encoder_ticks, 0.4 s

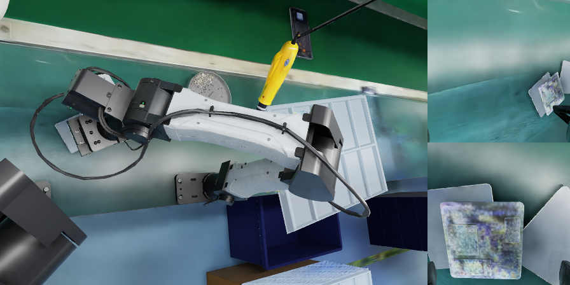R joints 66 97 60 -48 0 44, 127 47 40, 4 7 -100, 37 -93 -5, 80. L joints 43 72 50 -79 35 45, 172 260 125, 27 -53 -80, -4 -84 54, 88. Camera 4 196 702, 13 -53 -84, -8 -85 53
2795,3156,2729,1506,2053,2551,80,2541,2871,2615,1144,2444,2556,88

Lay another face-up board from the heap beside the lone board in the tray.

2799,3223,2767,1506,2044,2555,80,2541,2871,2615,1144,2444,2556,88
